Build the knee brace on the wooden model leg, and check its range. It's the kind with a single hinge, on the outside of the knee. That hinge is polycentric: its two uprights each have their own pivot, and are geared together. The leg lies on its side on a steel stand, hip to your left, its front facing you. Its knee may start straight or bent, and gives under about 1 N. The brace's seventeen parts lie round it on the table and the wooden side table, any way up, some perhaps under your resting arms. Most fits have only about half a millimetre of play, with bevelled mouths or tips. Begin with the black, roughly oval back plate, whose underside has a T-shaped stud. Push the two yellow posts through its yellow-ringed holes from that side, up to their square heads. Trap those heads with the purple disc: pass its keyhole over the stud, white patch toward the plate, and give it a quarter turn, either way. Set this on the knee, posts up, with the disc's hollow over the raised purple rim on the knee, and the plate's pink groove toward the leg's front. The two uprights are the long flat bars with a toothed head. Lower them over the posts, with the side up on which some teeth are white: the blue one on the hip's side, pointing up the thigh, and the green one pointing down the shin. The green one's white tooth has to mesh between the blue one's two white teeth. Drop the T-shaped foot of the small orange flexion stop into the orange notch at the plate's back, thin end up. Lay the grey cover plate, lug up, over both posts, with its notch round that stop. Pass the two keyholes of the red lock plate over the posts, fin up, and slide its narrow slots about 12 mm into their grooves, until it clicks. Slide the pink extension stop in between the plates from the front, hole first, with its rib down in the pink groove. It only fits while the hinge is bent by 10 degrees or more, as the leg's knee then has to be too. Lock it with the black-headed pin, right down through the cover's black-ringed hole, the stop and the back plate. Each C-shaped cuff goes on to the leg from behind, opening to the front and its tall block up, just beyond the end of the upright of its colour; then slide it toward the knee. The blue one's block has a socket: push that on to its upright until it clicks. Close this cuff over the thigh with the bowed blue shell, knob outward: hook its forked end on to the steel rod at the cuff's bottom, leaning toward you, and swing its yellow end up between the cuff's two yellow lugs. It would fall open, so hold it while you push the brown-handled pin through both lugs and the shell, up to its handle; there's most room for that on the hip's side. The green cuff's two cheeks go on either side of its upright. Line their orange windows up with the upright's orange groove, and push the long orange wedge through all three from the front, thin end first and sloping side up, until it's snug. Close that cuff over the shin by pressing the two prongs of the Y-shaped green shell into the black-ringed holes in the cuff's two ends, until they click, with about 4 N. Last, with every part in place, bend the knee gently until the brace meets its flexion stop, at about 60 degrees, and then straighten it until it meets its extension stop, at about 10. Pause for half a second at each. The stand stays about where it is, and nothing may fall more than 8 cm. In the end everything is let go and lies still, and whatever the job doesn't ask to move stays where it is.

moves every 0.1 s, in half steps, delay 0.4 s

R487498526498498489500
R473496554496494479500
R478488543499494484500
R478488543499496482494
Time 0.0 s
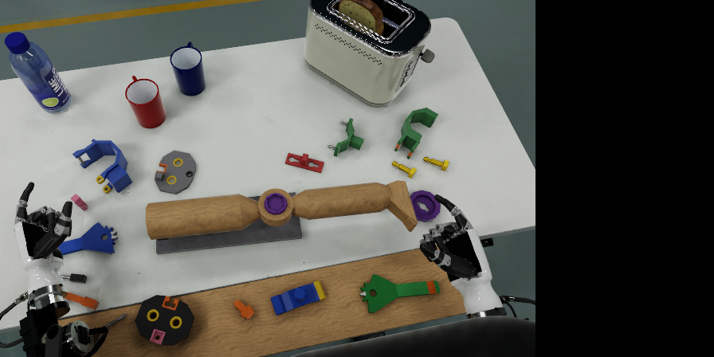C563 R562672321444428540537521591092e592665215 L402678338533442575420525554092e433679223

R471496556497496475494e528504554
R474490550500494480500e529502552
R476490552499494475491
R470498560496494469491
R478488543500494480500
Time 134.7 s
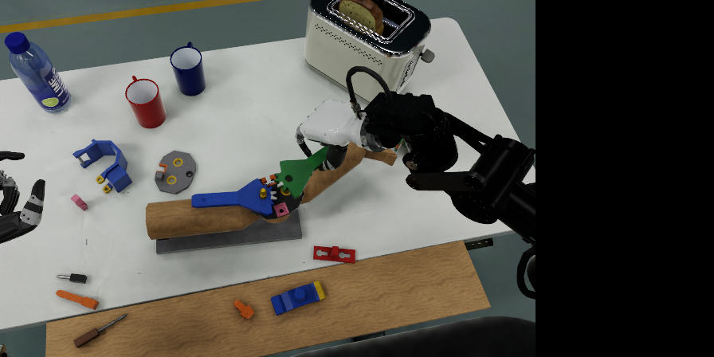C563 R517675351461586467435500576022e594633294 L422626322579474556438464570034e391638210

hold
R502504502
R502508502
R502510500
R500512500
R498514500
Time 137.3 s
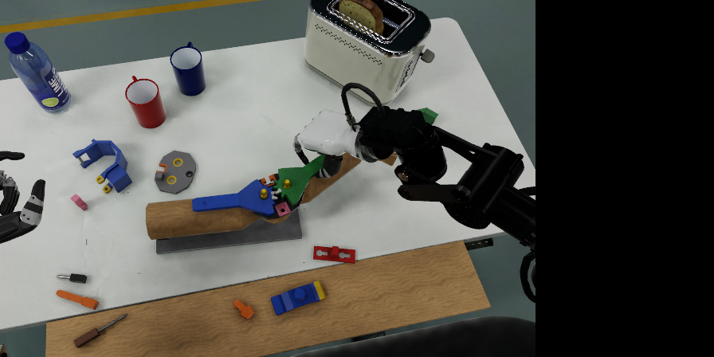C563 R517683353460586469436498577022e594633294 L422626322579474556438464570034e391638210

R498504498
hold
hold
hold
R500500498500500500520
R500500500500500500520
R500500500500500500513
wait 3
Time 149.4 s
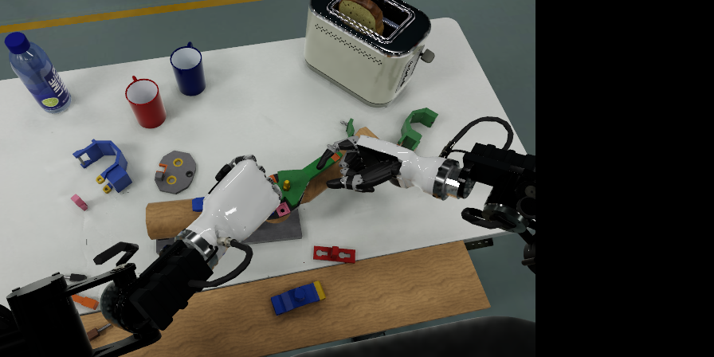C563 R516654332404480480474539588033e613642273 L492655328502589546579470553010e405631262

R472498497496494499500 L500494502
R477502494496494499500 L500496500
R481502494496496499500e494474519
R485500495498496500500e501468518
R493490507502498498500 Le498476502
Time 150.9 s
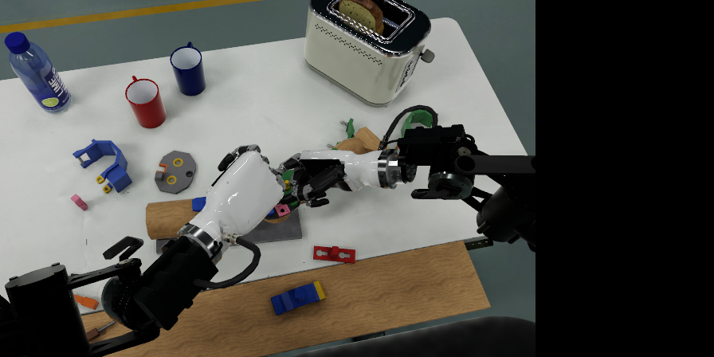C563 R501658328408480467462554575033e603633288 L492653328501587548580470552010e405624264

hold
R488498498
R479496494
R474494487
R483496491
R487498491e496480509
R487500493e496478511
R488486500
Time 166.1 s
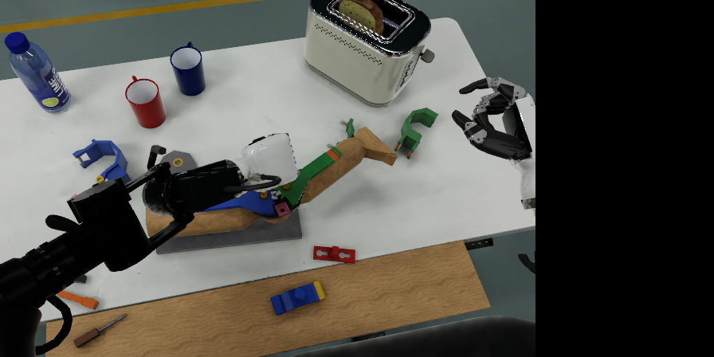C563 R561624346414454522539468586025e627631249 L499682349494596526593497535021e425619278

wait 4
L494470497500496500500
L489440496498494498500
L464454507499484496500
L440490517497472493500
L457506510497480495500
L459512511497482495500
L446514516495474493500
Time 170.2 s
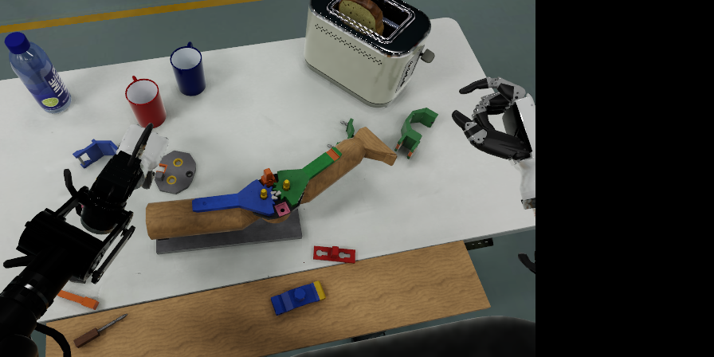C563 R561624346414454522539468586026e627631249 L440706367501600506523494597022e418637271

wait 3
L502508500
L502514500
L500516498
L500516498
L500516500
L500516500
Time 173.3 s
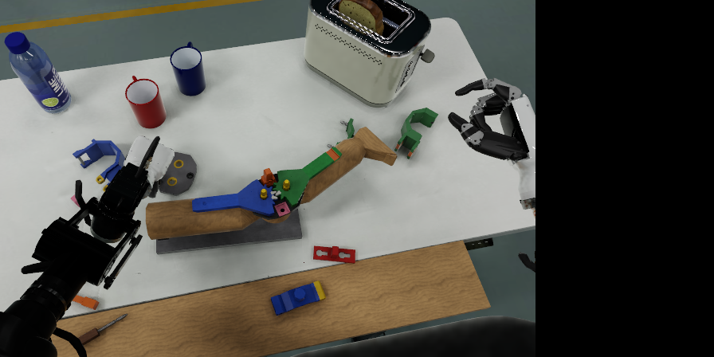C563 R558626345410460520534467588026e627630250 L442711365501600505524495597013e421640271

R471508494500488480512 L528430483502510498490
R469510494500486480512 L528430481502510498490
R470508496500486478507 L528434481504508501490
R470506496500486478512 L530434479504510501490
R469508494500486480512 L533434476502512500490
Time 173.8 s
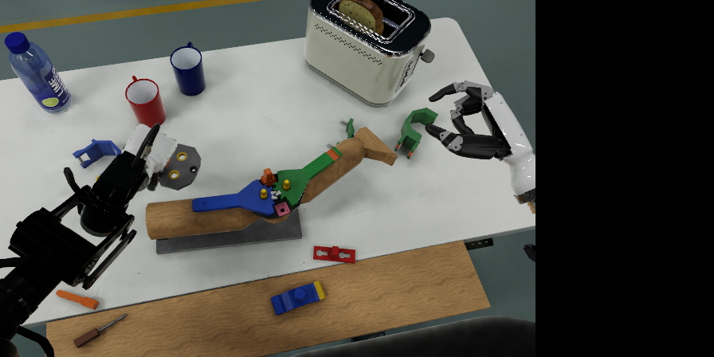C563 R551629343403476509518463591036e627626253 L447697361501600505530495595013e413632269

R471506494502488480507 L531436477502510498490
R470506496502488480512 L531438477502510498490
R468508496500486480512 L533438474502512500490
R470506496502486480507 L535438474502512500490
R468504496502486480513 L535442474502512500490
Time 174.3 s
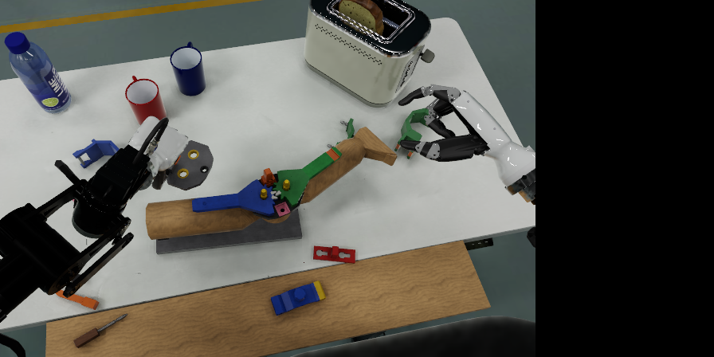C563 R543633342400496497499462593049e627624257 L455682354502600505539495592013e408624266

R466506496500486480512 L536444470502512500490
R468502496501486482507 L538446471502512498490
R468502496501486482513 L540448469502514498490e498488498
R466506496502486480512 L543450465502514500490
R466504496501486482506 L543454465502514500490
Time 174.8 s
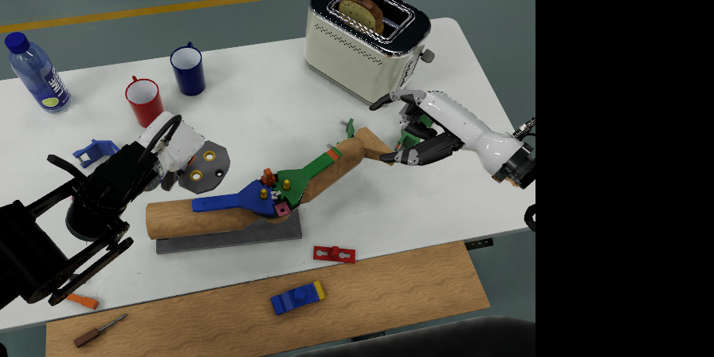C563 R535637340403516484479466592067e625623263 L464669345501600504549496587013e406618265

R464504495501486482511 L546460464502516500490
R464504497502486480511 L548466460502516500490
R464502495501486482506 L548468460502516500490
R458504494500484478500 L553476459502518500490
R454510493499480473500 L555484456502518500490
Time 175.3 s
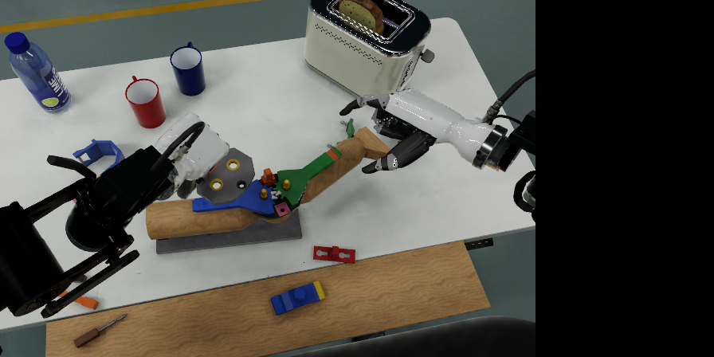C563 R528640339410533472462472588083e620623272 L475659336502600504559496580013e406615265

R464498497503486484500 L538490471502512500490
R462498497503486484500 L514492490
R457514492499482473500 L502494500e499480496
R447508490501478474500 L502494500e499478496
R451504493503480476500 L500492502
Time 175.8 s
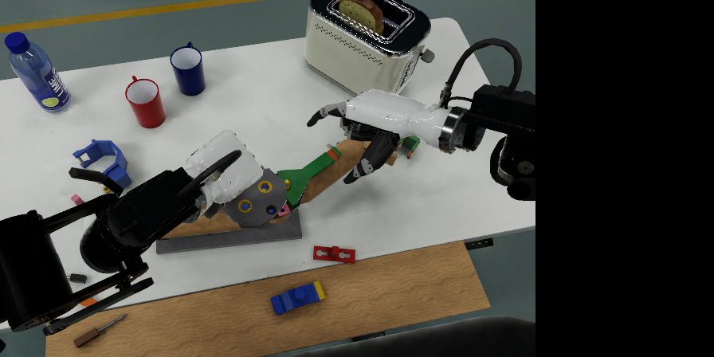C563 R519642338423550460446482582087e612622283 L487655326502600504570496571013e408612266

R463500493501486484500 L500494502
R471502492502492490500
R479510492500494492500
R481510490499494494500e486476510
R485508493501496494500e491472506
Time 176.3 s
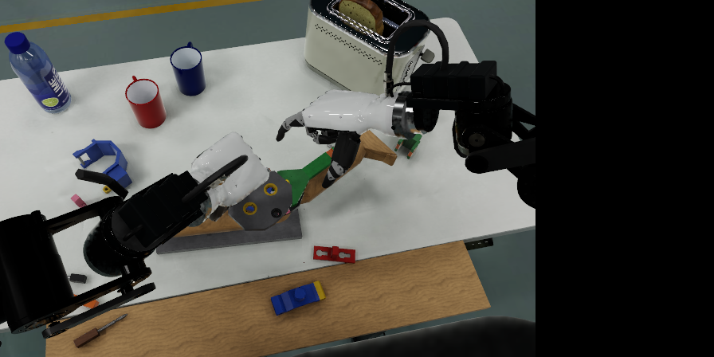C563 R509647336443565450432497573087e601619293 L487654325502600505570495571013e408610266

R488494500
R490500498501498496500
R489508494 Le500488498
R489506494501496496500 Le500486498
R491506494e495478503
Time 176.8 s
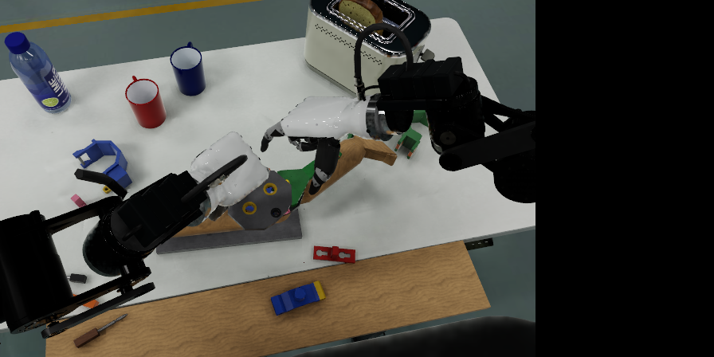C563 R506649334448568448430501571087e597615296 L487654326502600505570495571013e408610266

R494502497e498478502
R499490504
hold
hold
hold
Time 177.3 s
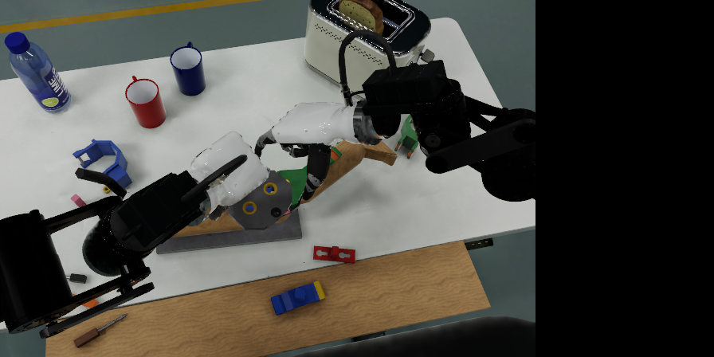C563 R504651333452569447428503569087e595613297 L487654326502600505570495571013e408608266

hold
hold
R493508493
R488516488
R488520486
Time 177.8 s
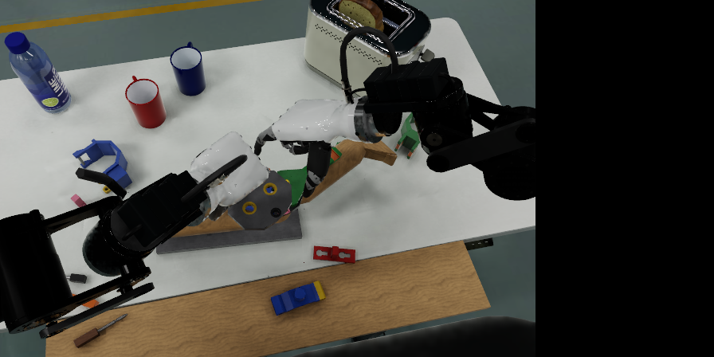C563 R504650333451569447428503569087e595613297 L487654326502600505570495571013e408608266

R492514490
R494512491
R494512491
R494512491
R493512493e500496500
R493512493e500496500
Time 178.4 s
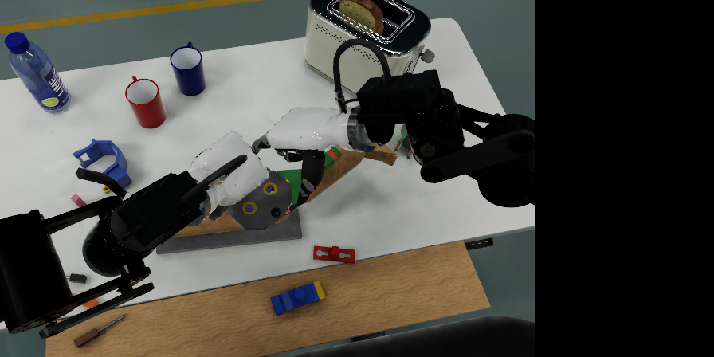C563 R501653331451569447428502570087e595614297 L487654326502600505570495571013e408608266

R491506492
R495504495
R499504496500500502460
R500504498500500502460
R500504498498500500460
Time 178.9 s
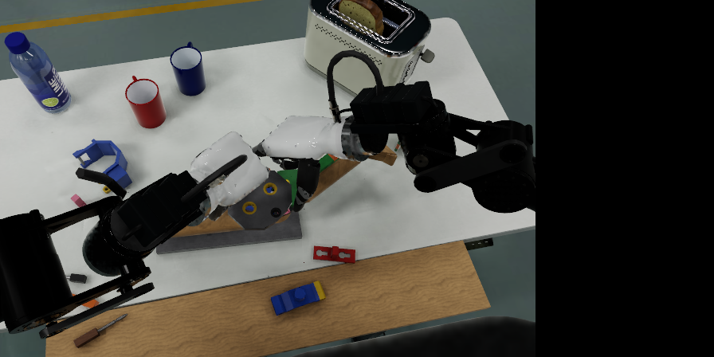C563 R500655330451569447428502570087e594614297 L487654326502600505570495571013e408608266

R500502498498500500460
R500502500500500500460
hold
hold
hold
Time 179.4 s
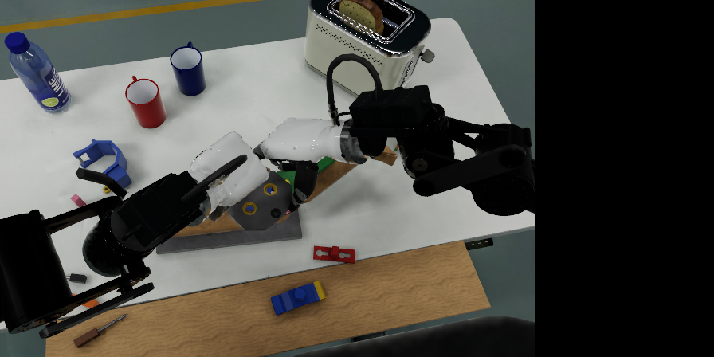C563 R499656329450569447428502569076e594615297 L487654325502600505570495571013e408608266

hold
L500500500500500500515
L500500500500500500515
L500500500500500500509
hold
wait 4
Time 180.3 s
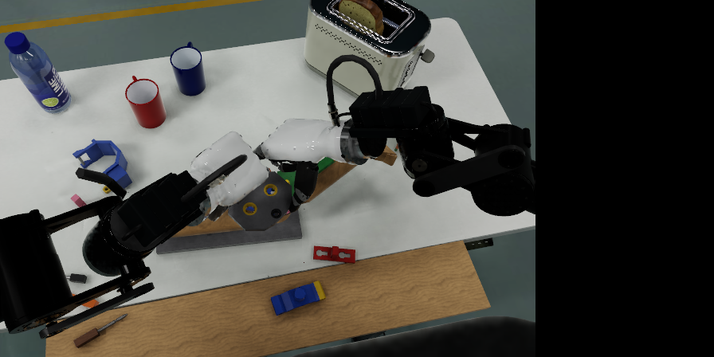C563 R500656329451569447428502570076e594615297 L487654326502600505570495571019e407608265

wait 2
L496470497499500496500
L493442497500498492500
L492448500503496493500
R508512514500510500490 L480472498501494482500
R515526529500522498490 L466482496502490470500
R523538539498530498490 L454490497502486466500
R523542541498534498490 L454494495500488465500
R525546541498534498490 L454496493500488465500
R521546539498532500490 L454494495500486465500
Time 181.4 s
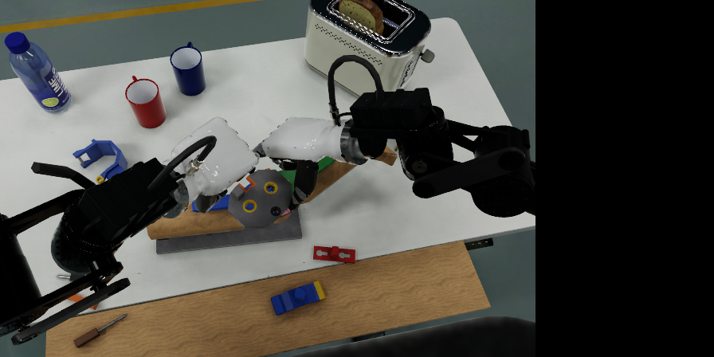C563 R501658332447569452434502575076e595616297 L483643325517598507565484574019e402607258

R515556529498524500490 L454496495500488465500
R511564518498516500490 L454496495501488464500
R507542505498508500490 L454496495500486465500
R504516501e500492502 L454496495500486465500
Re499482504 L456496494500488465500
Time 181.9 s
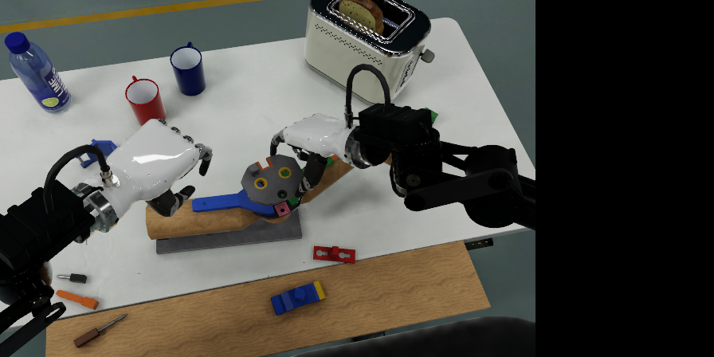C563 R506669343436570468457502590076e595621297 L472639325547587513548462579019e392613242

R501492506 L454498495500486465500
R501496504 L454496497502486466500
L456496496502488466500
L454498495500488465500
L454498497500486465500
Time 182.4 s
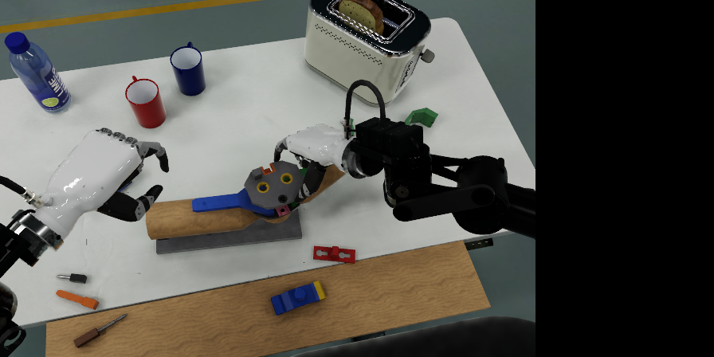C563 R506674343435570470460503592076e595622297 L461636324571567522523448583019e388615229

Re499482504 L454498497500486467500
Re499478504 L454498495500488467500
R499490504 L454496497500486465500
L454496497500486465500
R500504498 L456496496502488466500
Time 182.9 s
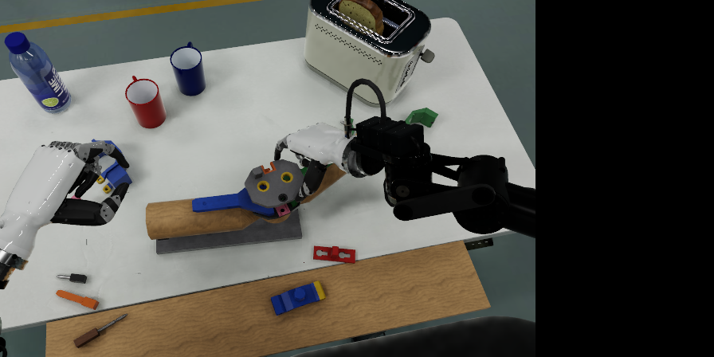C563 R507676343435570469461504592076e595622297 L449632324586540533495443582019e387615222

L456496498502488466500e500522488
L458496498500488465500e501526486
Re497480504 L458500496500486465500
Re497480504 L476502497500492480500
R499490506 L482500497501496484500
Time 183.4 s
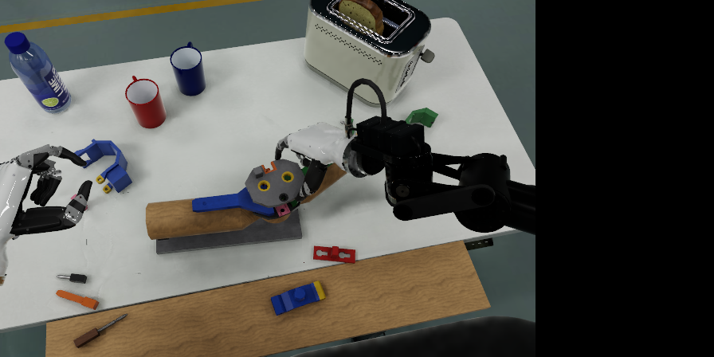C563 R507674344435570470461503592076e595619297 L436629323589510544468446578019e387616219

L476494497502494478500
R502506498 L476498499500492480500
R502504498 L486500499500496488500e502528488
L490498498502498488500e503532484
Re497480504 L484506497499496485500
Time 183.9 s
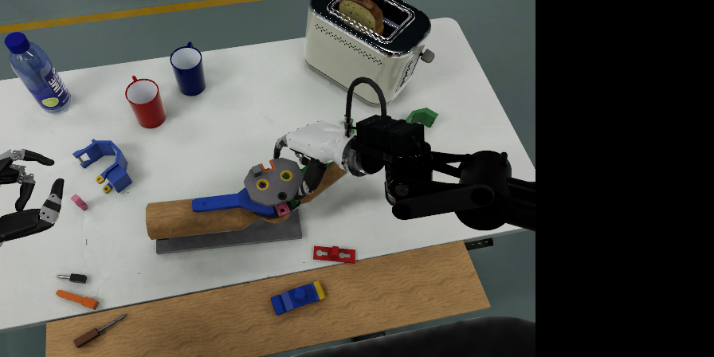C563 R506674344435569470461502592076e594617297 L428627322585489551450455574019e387621216

Re495480503 L488504498498496487500
R497490504 L490500498500496490500
L490498498502496490500e505530487
R503506496 L490498500502498490500e507536485
R502506498 L490504498500498490500
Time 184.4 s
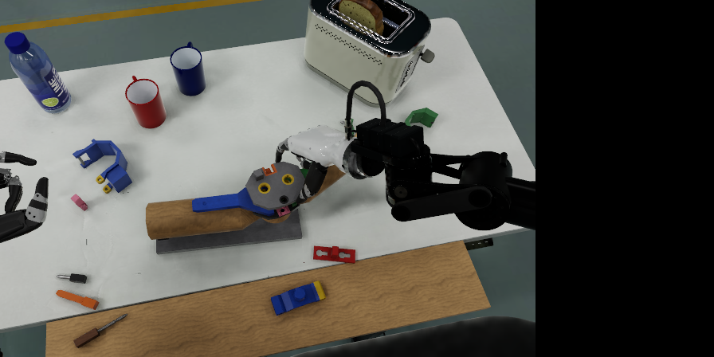C563 R507674344435570470461503592076e594616298 L424627322582480554443461572019e388625214

L496504499
Re496486501
Re498488502
R499492504
hold
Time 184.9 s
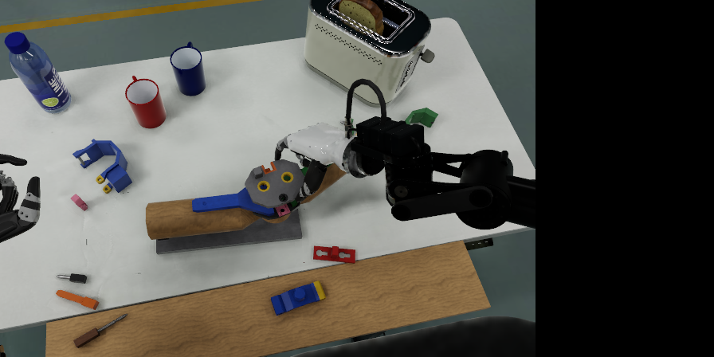C563 R507674343435570470461503592076e594615298 L421626322579474556439464570019e389629213

R502504498
R500504498
hold
hold
R500504500500498498490
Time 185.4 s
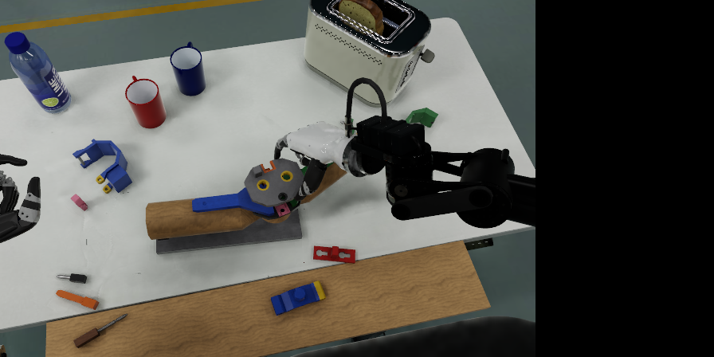C563 R507674343435570470461503592076e594613298 L421626322579474556438464570019e389630213

R500510500
R498512500
R498512498
R498512498
R500512500
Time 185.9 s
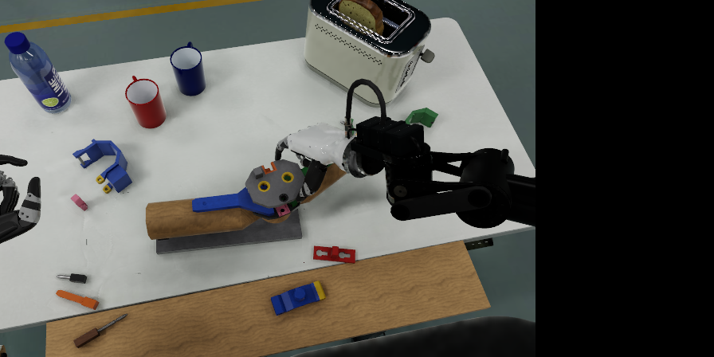C563 R507675344435570470460503592076e593613298 L422626322579474556438464570019e389630213

R500514500e493494503
R500514500e493492503
R496504501
R498506500
R500510500
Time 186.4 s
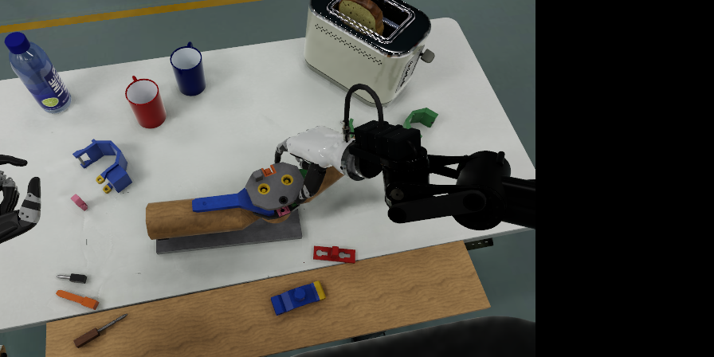C563 R507679343436570469460504592076e593614298 L422626322579474556438464570019e389630213

R500510500
R498512500
R498514500
R500512498
R503510496
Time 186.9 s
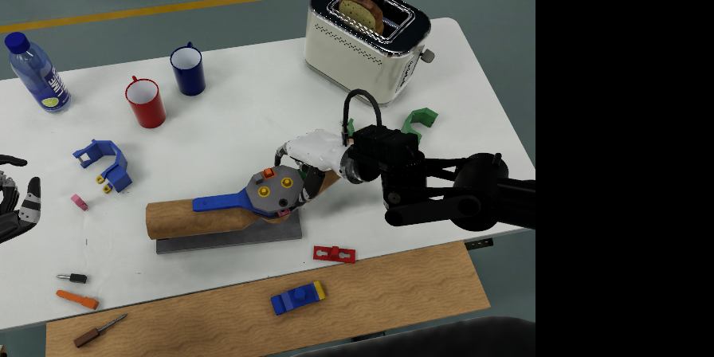C563 R507680344436570470460503592076e592614298 L422626322579474556438464570019e389630213

R500500500500500500490
R500500500
hold
hold
R500504500
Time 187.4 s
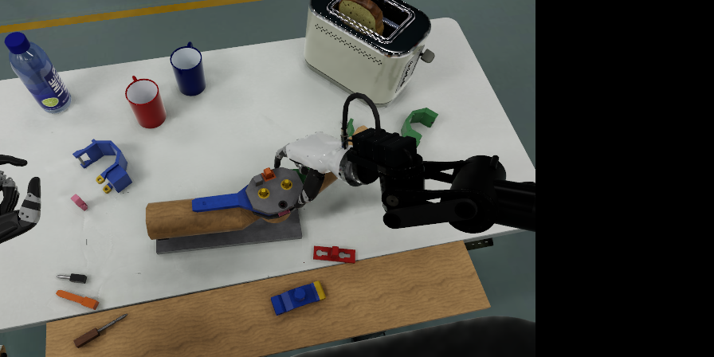C563 R507682344435570470460503592076e592615299 L422626322579474556438464570019e389630213

R500506500
R500504500
hold
hold
hold
hold
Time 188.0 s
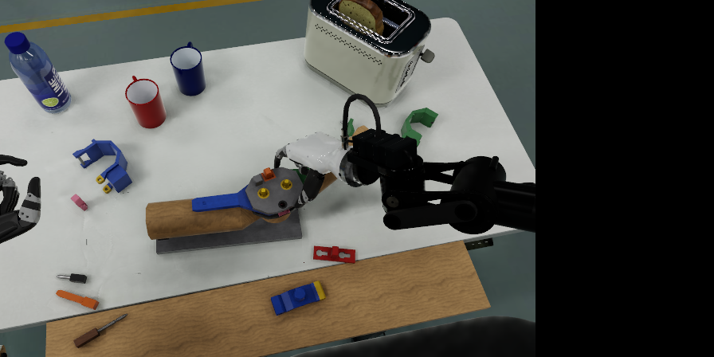C563 R507682344435570470460502592076e592615299 L422626322579474556438464570019e389630213

hold
hold
hold
R500502498498500500520
R500502498498500500520
R500502500500500498514
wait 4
R503500496
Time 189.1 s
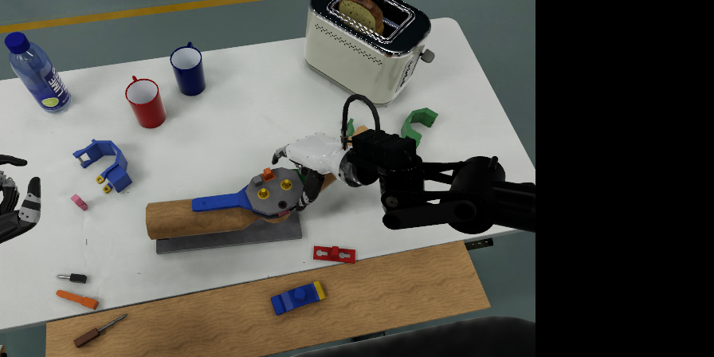C563 R507682344435570470460503592088e592615299 L422626322579474556438464570019e389630213

R503500494
R503500496
hold
hold
hold
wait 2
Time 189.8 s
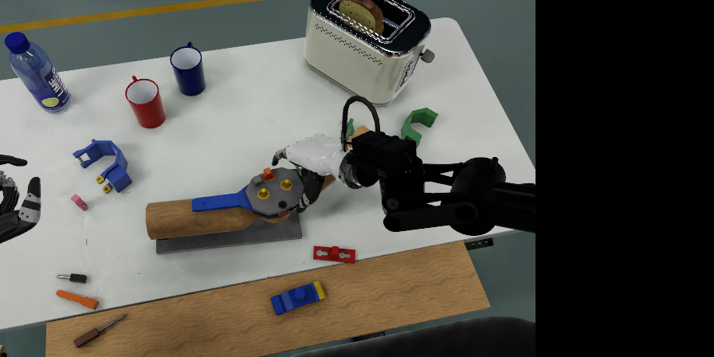C563 R507682343436570470460503592088e594614298 L422626322579474556438464570019e389630213

hold
R519470508499502504500
R536438513500502508500
R546430515506508522500
R551440508509514530500
R558456503506516532500
R558456503506516532500
R559458501506516532500
R557456503506516534500
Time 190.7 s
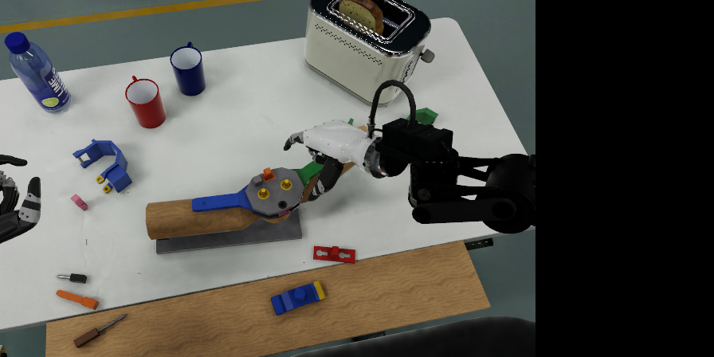C563 R514670344425561475464494593088e603611292 L422626322579474556438464570019e389630213

R557458501506516532500
R557460501506516532500
R557458501506516532500
R557460501508516532500
R555458500508514532500
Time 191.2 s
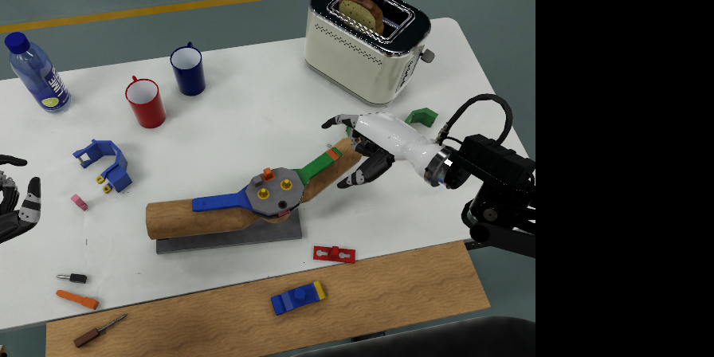C563 R527657345407535490481478596088e617611279 L422626322579474556438464570019e389630213

R553462500506514532500
R553460500506516532500
R553460500506514532500
R553460500507514530500e514510468
R553462502507516530500e512514470
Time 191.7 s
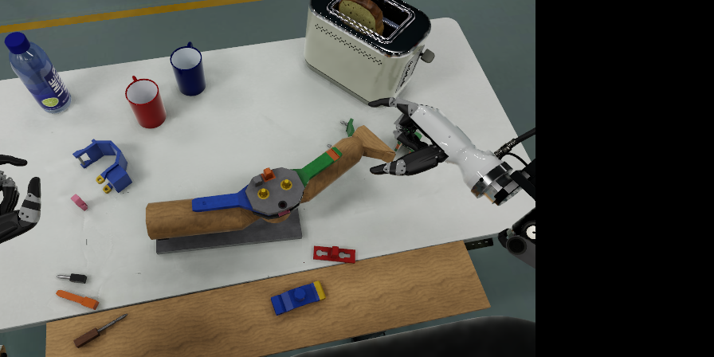C563 R540644345400504504503468595088e624610268 L422626322579474556438464570019e389630213

R556482496500516531500
R551468498506514532500
R547464497506512532500
R547466499507512530500
R527482499503508515500e505516485
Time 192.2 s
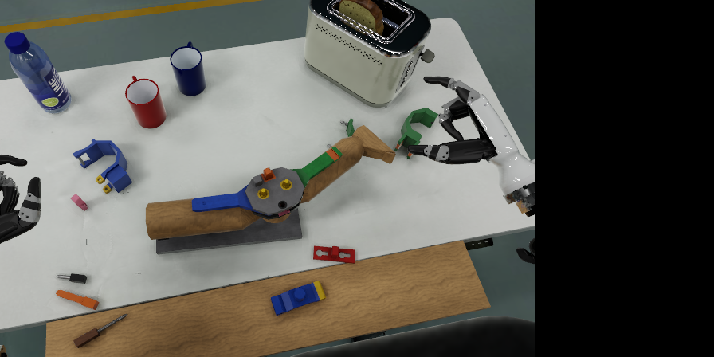C563 R553631346405473517526466590088e627611261 L422626322579474556438464570019e389630213

R506502499e504514491
R502520498494500501500
R500504500
hold
hold
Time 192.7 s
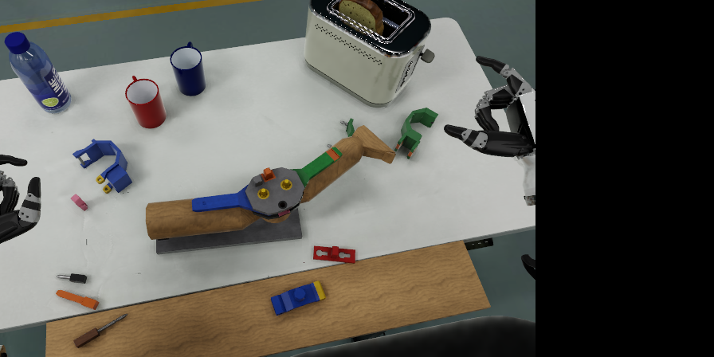C563 R561624345413455523539468586088e628613258 L422626322579474556438464570019e389630213

R489526492495498493500
R477552483491496484500
R482540488492496488500
R486538489492496486490
R483556484490496480490e503516486
R485552485492498480495e503520484
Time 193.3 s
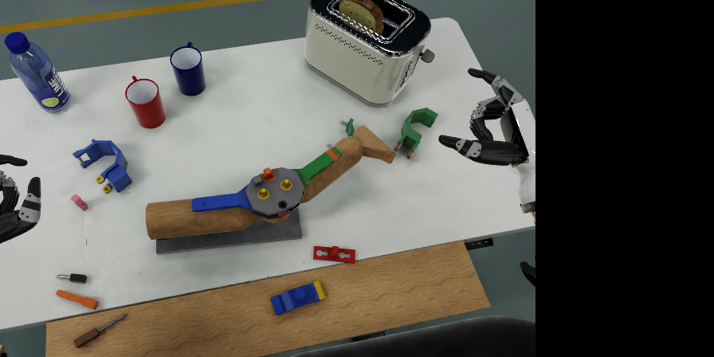C563 R559630344411462523536469588088e628614257 L422626322579474556438464570019e389630213

R488578479483500483487
R481568480485498481488
R479556484489496482500
R478550486491496482488
R477556483490496480487
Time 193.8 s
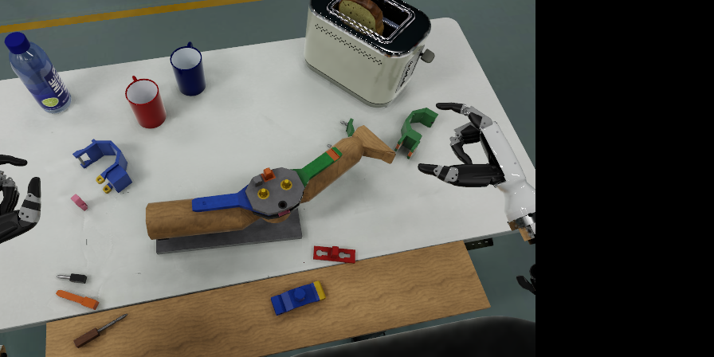C563 R555643340405479523529471591074e628616256 L422626322579474556438464570019e389630213

R479550484491496482495e499528494
R478550486491496482488e500534492
R479580474481496480488
R477560479487496483500
R476550485491496484489
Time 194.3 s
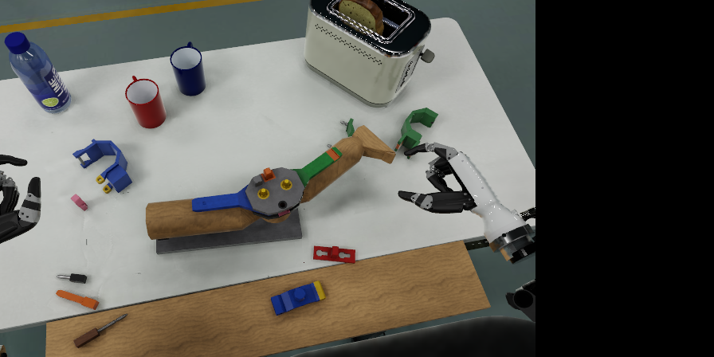C563 R549656336402499520520473594057e627619258 L422626322579474556438464570019e389630213

R475556483489494482488e491540502
R474552485491496482500e490544498
R478566477485498483500
R474562479487496481500
R474550485491496482500
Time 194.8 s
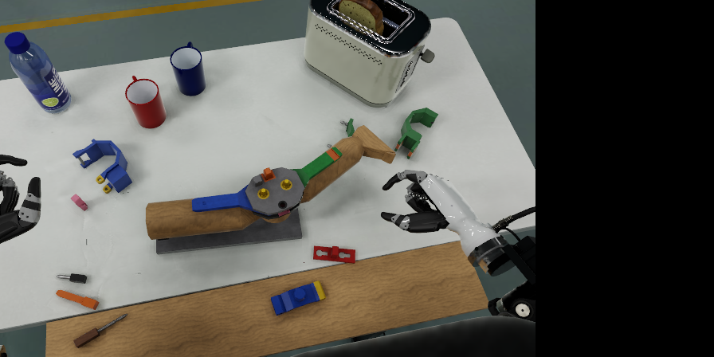C563 R544673331403519516512481598032e626626259 L422626322579474556438464570019e389630213

R474552487491496484500e482542509
R476552487491496482500e480544506
R479552482488496486500
R482532488494496491500
R486524497497498493500
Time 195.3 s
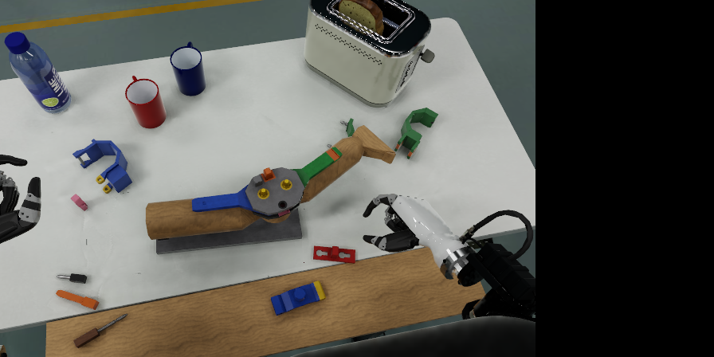C563 R539690327408538510507490599032e623634261 L422626322579474556438464570019e389630213

R488524500
R490522500498500498500
R490518498
R492514499500500498500
R494514499
